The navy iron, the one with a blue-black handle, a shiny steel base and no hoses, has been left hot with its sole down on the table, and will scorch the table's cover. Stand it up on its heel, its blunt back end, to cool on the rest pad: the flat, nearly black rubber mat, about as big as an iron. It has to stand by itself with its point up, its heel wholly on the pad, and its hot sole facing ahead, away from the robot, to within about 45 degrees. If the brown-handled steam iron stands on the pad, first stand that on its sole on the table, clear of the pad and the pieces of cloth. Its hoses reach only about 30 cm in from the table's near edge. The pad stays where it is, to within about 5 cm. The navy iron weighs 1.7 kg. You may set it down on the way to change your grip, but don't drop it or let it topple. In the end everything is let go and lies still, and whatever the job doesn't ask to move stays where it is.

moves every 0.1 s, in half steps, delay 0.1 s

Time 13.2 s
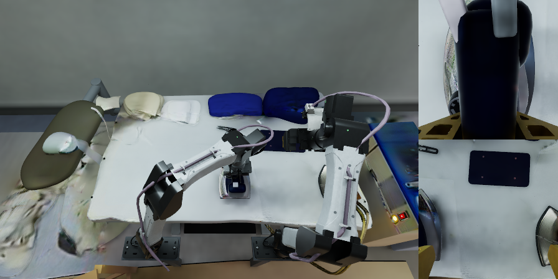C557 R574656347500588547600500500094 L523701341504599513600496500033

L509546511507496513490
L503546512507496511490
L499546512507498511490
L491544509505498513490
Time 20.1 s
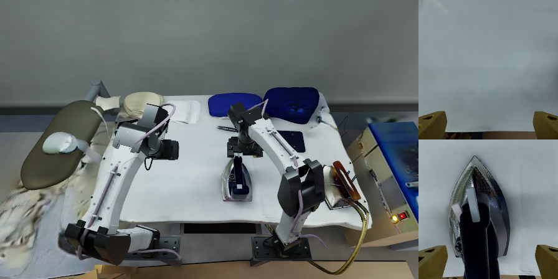C557 R530696356502600505600498498073 L457669346499593536600501499070

R477506510 L496472500510498497500
R477506512500504502500 L494472499510498497500
R479502512 L496474502510498497500
R483500510 L498480502508498497500
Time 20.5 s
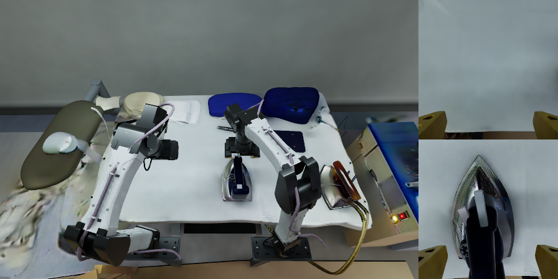C557 R528698356503600503600497497073 L456668346500593537600501499070

R487496509 L500488502
R489496507 L500496502
R489496507
R489496507
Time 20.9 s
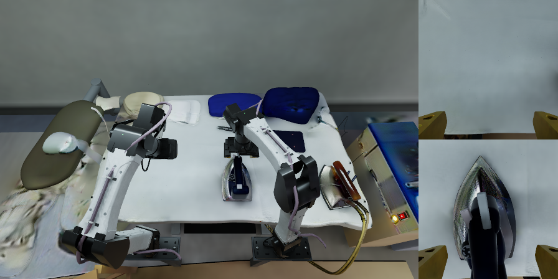C557 R528698357503600503600497497073 L456666346500592540600500500070

R489496507
R493498505
R498500504
hold
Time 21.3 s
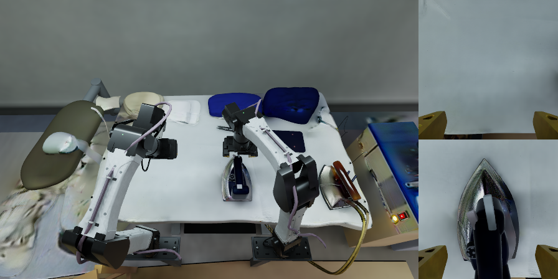C557 R526698357502600504600498496073 L456666346500592540600500500070

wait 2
R496518500496500502500
R494536497492500501500
R495560493486500500500
R499572488482500498500
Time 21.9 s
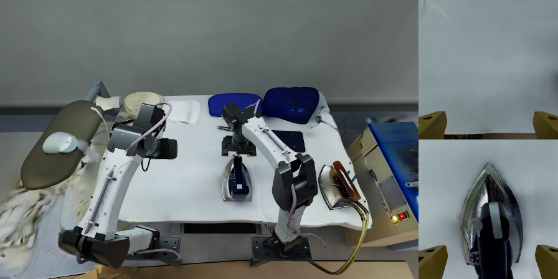C557 R525700359500600504600500496073 L456666346500592540600500500070

R504576480480500498500
R508560481484500498500
R510548481486500498500
R510542483486500498500
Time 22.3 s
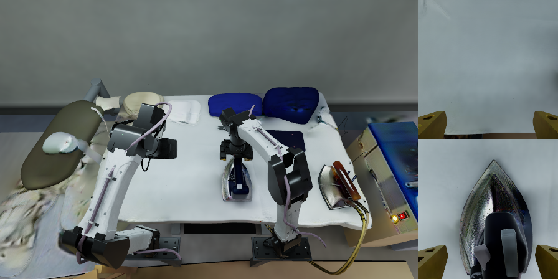C557 R523709359500600498600500496073 L456666346500592540600500500070

R512542483486500496500
R512542481486498496500
R514536481488498497500
R514532483490498497500
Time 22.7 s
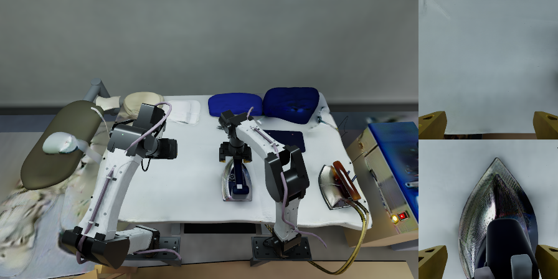C557 R523713359500600495600500496073 L456666346500592540600500500070

R514532483490498499500
R514534483488500499500
R516530482488500497500
R516524484490500497493
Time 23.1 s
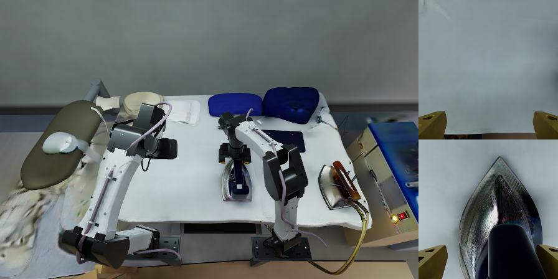C557 R523716359500600493600500496073 L456666346500592540600500500070

R518518486492498497493
R518516486492498497500
R518516486492498497500
R516516486492498497500
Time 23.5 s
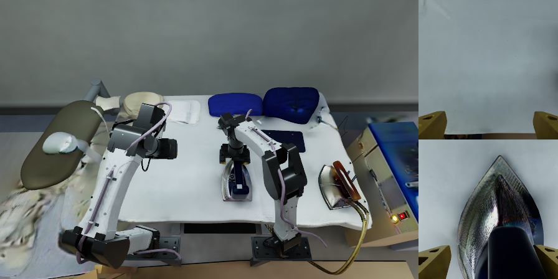C557 R523717358500600492600500496066 L456666346500592540600500500070

R513514487494500497500
R509508493496500500460
R504502496498500500460
R500500500500500502460
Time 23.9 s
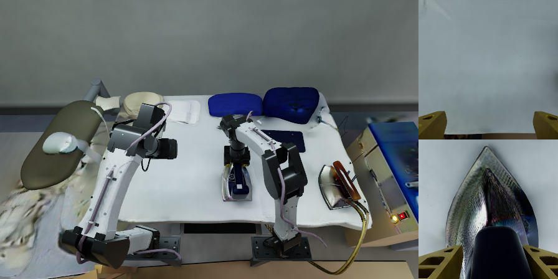C557 R525719357501599489600499495041 L456666346500592540600500500070

R496500498500498500464
R498500498500498498464
R498500500502498498464
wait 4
R498486496506498499490
R499472492512498499490
R498444484526498499490
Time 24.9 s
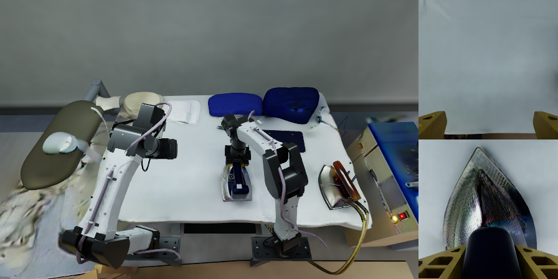C557 R525719357500599489600499495036 L456666346500592540600500500070

R498414478540498500490
R501396472552502500490
R503382474560504501490
R507378473564508501490
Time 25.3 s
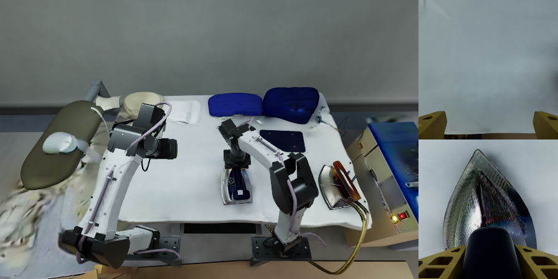C557 R524714352501600505600499500036 L456666346500592540600500500070

R509378473566510503490
R509380471570510504490
R509378475574510506490
R509376475576512508490
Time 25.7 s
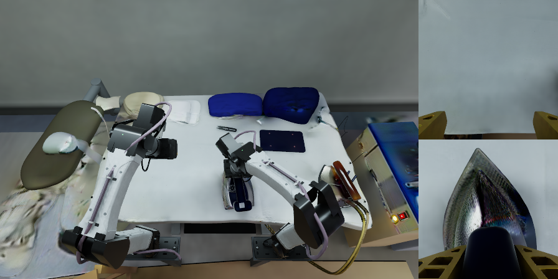C557 R523705342502596529600497502036 L456666346500592540600500500070

R511374477576514508490
R512364479577516510490
R514354483579518513490
R518356498573520516490
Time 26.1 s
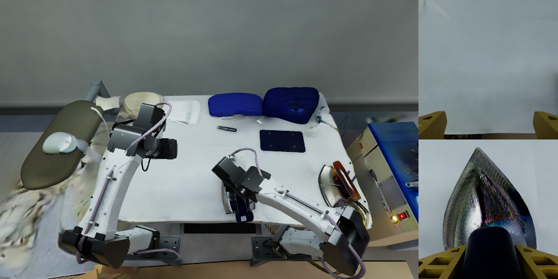C557 R522698332501586551600494507036 L456666346500592540600500500070

R521362512567524517490
R523380529556526518490
R522392535548524517490
R520396538544522519490
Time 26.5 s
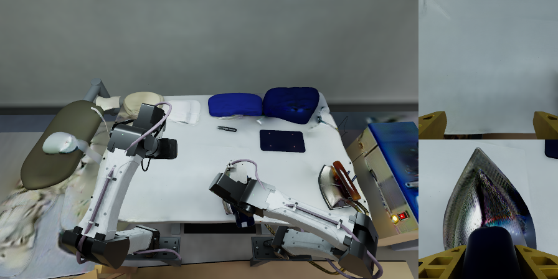C557 R522693327501579562600493507036 L456666346500592540600500500070

R520398536542520519490
R518400534542518519490
R518400534540518518490
R516408534539516514490
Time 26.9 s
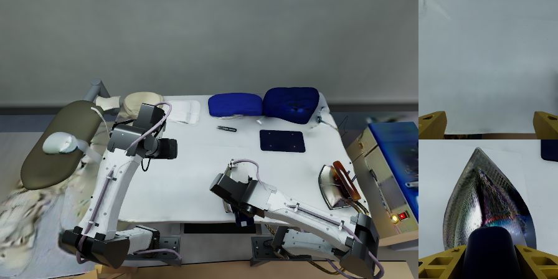C557 R523691328501577564600495504036 L456666346500592540600500500070

R513420532533514510490
R509432529527512507490
R505444525524510505490
R508462519518508502490
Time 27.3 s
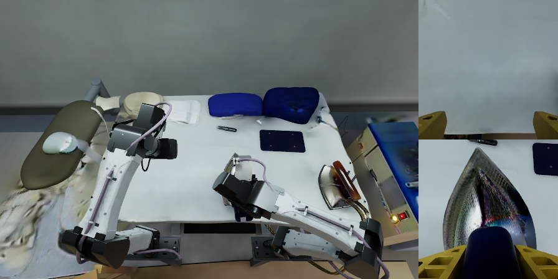C557 R524684330500570571600500501036 L456666346500592540600500500070

R509480511510506499490
R507492507506504497490
R504496502
hold
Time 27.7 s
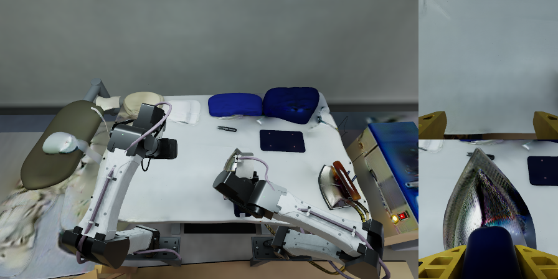C557 R524680332501566575600500498036 L456666346500592540600500500070

hold
hold
hold
R504500504
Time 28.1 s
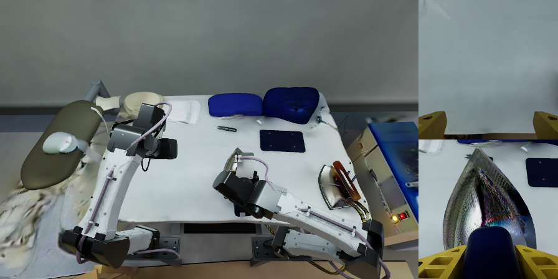C557 R524680332502565576600500497036 L456666346500592540600500500070

R509500511502500500490
R523500529506500499490
R538500542510500499490
R557510552511500493490
R569530554506496483490
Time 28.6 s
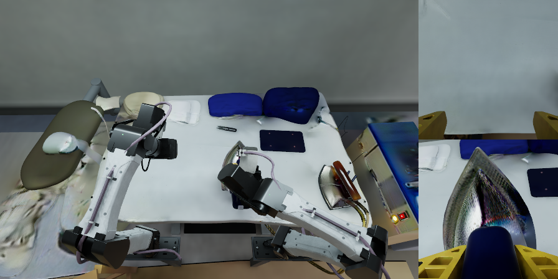C557 R526675338500559581599508494036 L456666346500592540600500500070

R559546545498492480490
R547548545496486481490
R537542548497482490490
R534534554501480494490
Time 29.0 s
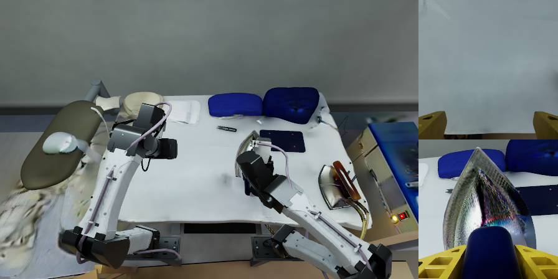C557 R539676348509554584599502488036 L456666346500592540600500500070

R516530534496478496490
R514532536496478496490
R513532546498476500490
R520530560504476502490
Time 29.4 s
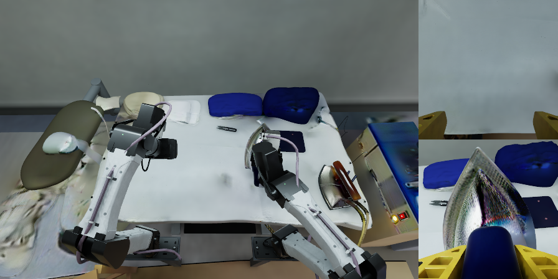C557 R548676356513550586599500485036 L456666346500592540600500500070

R505534545500476502490
R501538544498472500490
R501538550500470504490
R509530565503470506490
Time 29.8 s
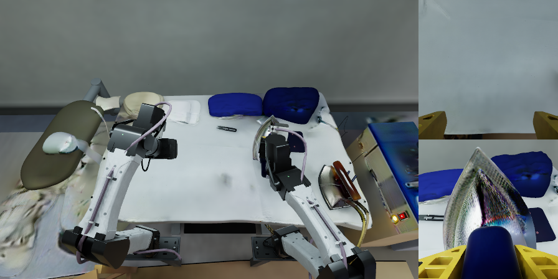C557 R557676364516547587598498482036 L456666346500592540600500500070

R497522548503470506490
R497516548506470505490
R498508558511468507490
R504498573517468508490
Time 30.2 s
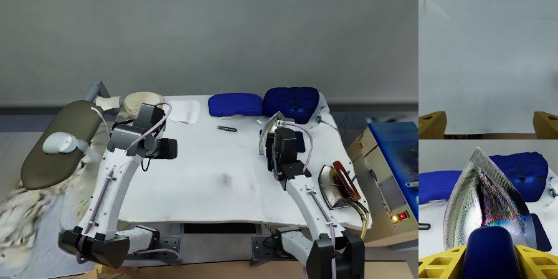C557 R565680372518546587598497480036 L456666346500592540600500500070

R492494553513468507490
R492488553513468505490
R495472566519466506490
R505458583527466507490
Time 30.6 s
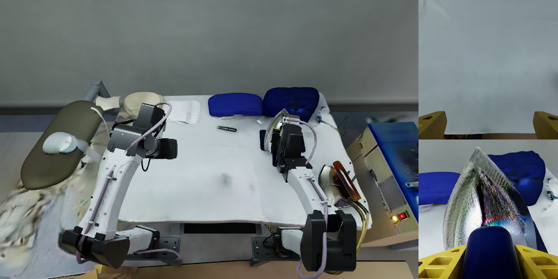C557 R572686379520547586598497479036 L456666346500592540600500500070

R493444568527466507490
R495438568532466505490
R491438567534464506490
R492442574534464506490
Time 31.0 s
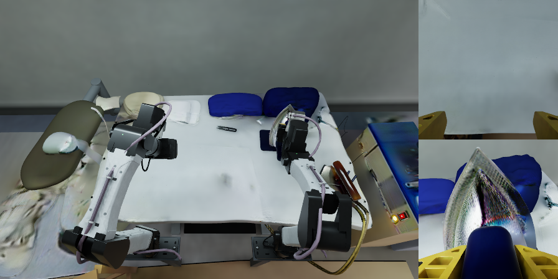C557 R579688387521544587597498477036 L456666346500592540600500500070

R478442554528464505490
R475446544526464503490
R473446541530464503490
R475444546532464503490
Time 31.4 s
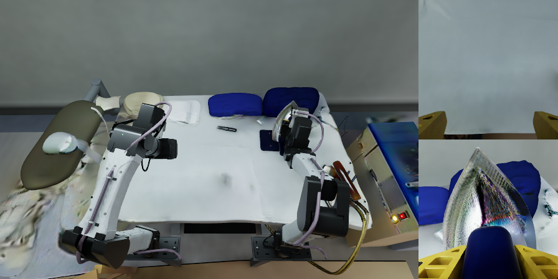C557 R584690393521541589597499477036 L456666346500592540600500500070

R473446543530464503490
R468446533526464503490
R466450531524464501490
R465454528524464501490
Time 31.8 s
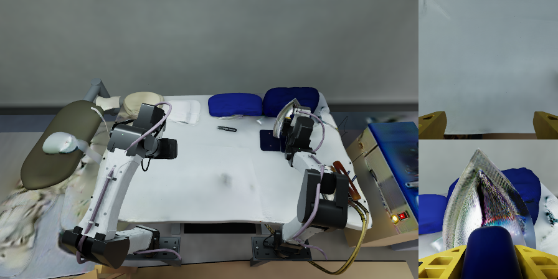C557 R586690396521537591597501477036 L456666346500592540600500500070

R467460529524464501490
R465462524522464500490
R463466522522464500490
R462468520520466500490
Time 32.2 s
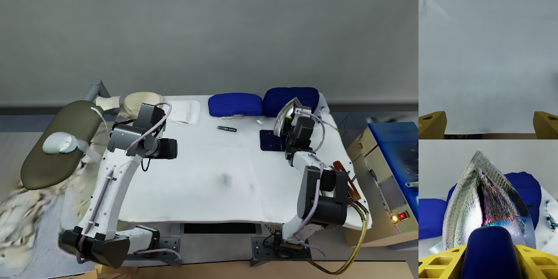C557 R587690398521534592597501478036 L456666346500592540600500500070

R462470516518466502490
R460468512516466502490
R458468512516466502490
R458468512516466502490
R458468512516466502490
R460468512516466502490
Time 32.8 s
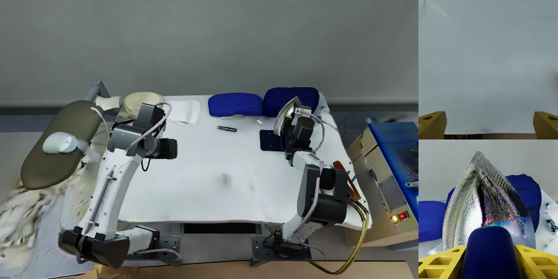C557 R587690399521532592597501478035 L456666346500592540600500500070

R459470510514466502490
R457472507512468503490
R453478507510470503490
R453484505508472505490
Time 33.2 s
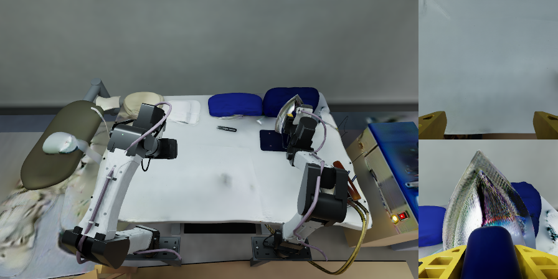C557 R588688400518528594598500481035 L456666346500592540600500500070

R459488504506474505490
R466492500504478504490
R472496499502484504490
R480496498502488504490
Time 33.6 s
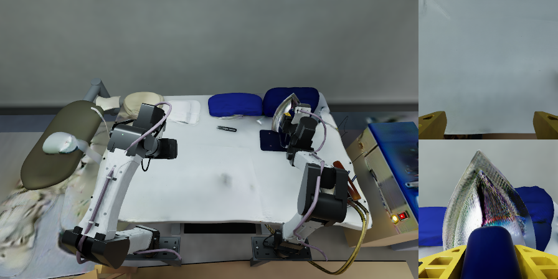C557 R585687400511526596599502489035 L456666346500592540600500500070

R488496497500494502490
R494496497
R498496496
R500494496
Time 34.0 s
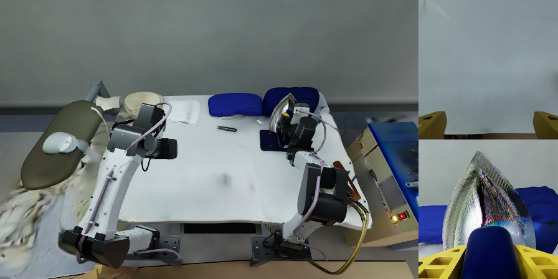C557 R583687400506526596600503493035 L456666346500592540600500500070

R500494498
R500494498
R500492498
R500492498
R501496494506500499490
R499498490510500499490
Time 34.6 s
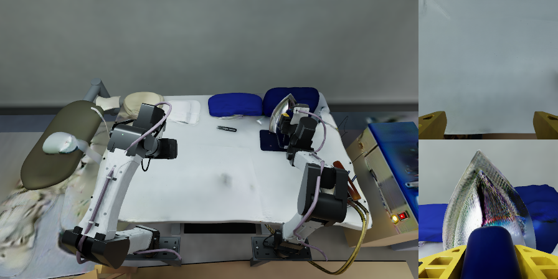C557 R583688400506527596600503493035 L456666346500592540600500500070

R500502486512500499490
R500508484510500501490
R499512488508500503490
R501516488508500503490
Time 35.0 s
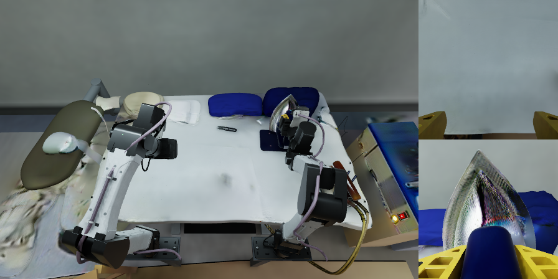C557 R582687398507520598600502493035 L456666346500592540600500500070

R501518490508500503490
R503520492504500504490
R504532496
R504542498495500506490
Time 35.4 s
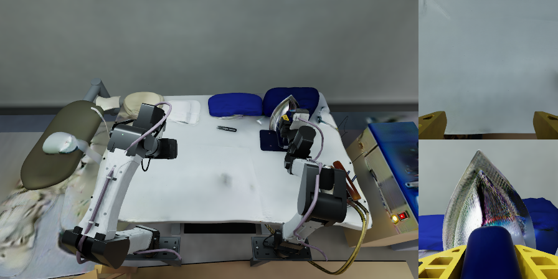C557 R582686397506514599600502493035 L456666346500592540600500500070

R506542501495500506490
R508546503493500505490
R508554505493502505490
R508560503491502505490
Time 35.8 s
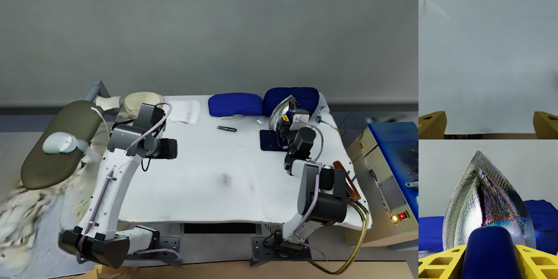C557 R581685396506511599600502494035 L456666346500592540600500500070

R508568505487502507490
R508574503485502506490
R508570505487502507490
R508566503487502507490
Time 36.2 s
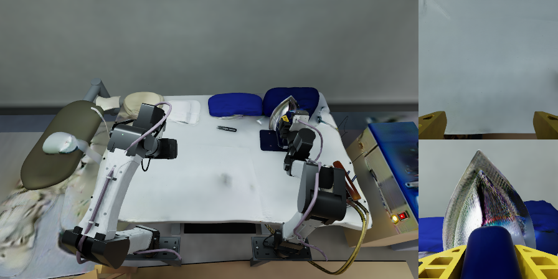C557 R581686396506510599600502494035 L456666346500592540600500500070

R508558503487502507490
R508554503489502505490
R508552505489502505490
R508552505489502505490
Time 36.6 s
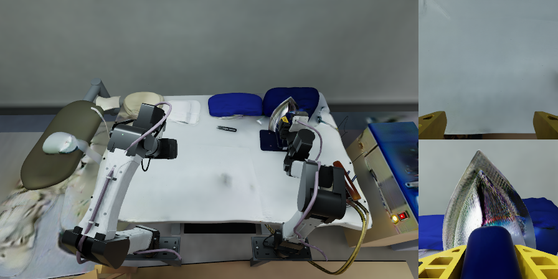C557 R581688396506511599600502494035 L456666346500592540600500500070

R508550503489502505490
R506536501491502505490
R502522498
R500520498
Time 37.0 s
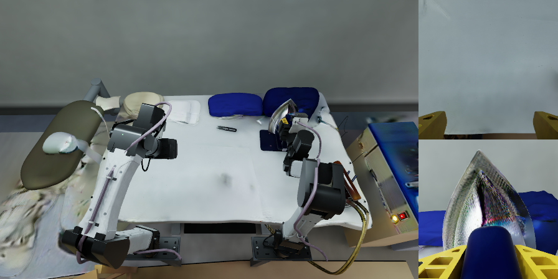C557 R582691397506513599600504493035 L456666346500592540600500500070

R500520500
R500520500494500501527
R500520500494500501527
R498522498494500501523
R497582490473500505500
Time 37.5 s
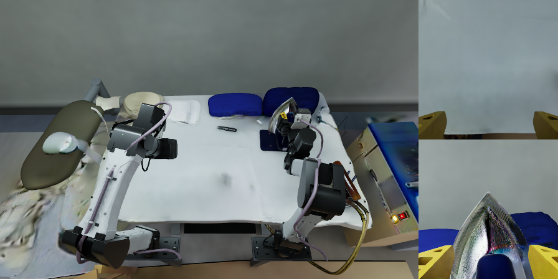C557 R583682398507501600600502493061 L456666346500592540600500500070

R497594490469500507500
R497586488473500505500
R496560477479500504510
R498528468488500503510
